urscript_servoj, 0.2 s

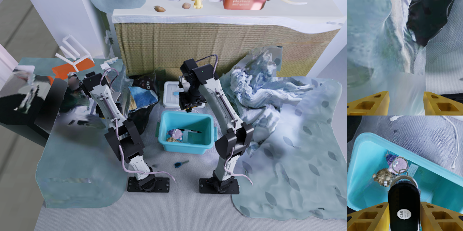R joints 26 101 113 -93 -6 7, 294 -6 262, 10 17 -98, 35 -93 -13, 27. L joints 33 98 100 -92 1 39, 254 332 219, 1 0 -100, -10 -100 0, 32. Camera -188 47 994, 51 1 -86, 2 -100 0
servoj([0.4585, 1.7559, 1.9694, -1.6168, -0.1058, 0.1186]) # right
rq_move(182) # right
servoj([0.5719, 1.7092, 1.7515, -1.6080, 0.0142, 0.6735]) # left
rq_move(167) # left

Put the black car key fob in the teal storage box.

servoj([0.4420, 1.7178, 1.9580, -1.6173, -0.1412, 0.3584]) # right
rq_move(194) # right
rq_move(166) # left
